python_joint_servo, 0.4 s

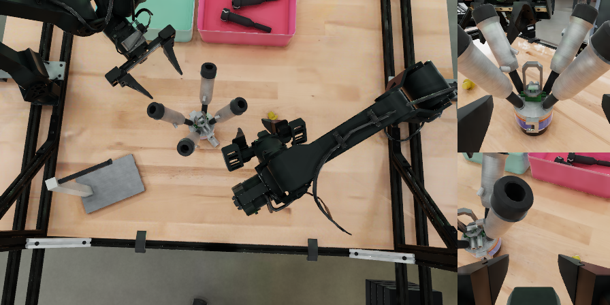R joints 34 122 97 -72 48 -78, -98 -64 124, 68 33 -66, 41 -91 -3, 51. L joints 29 82 32 4 68 44, -10 135 145, -69 -67 -26, -70 72 0, 79. Camera -309 -16 884, 20 0 -98, 4 -100 0
right.servo_j([0.585, 2.125, 1.688, -1.249, 0.831, -1.354])
right.gripper.move(0.051)
left.servo_j([0.508, 1.438, 0.564, 0.072, 1.183, 0.770])
left.gripper.move(0.079)

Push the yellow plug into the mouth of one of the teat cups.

right.servo_j([0.419, 1.864, 1.319, -0.969, 0.442, -1.680])
right.gripper.move(0.053)
left.gripper.move(0.080)
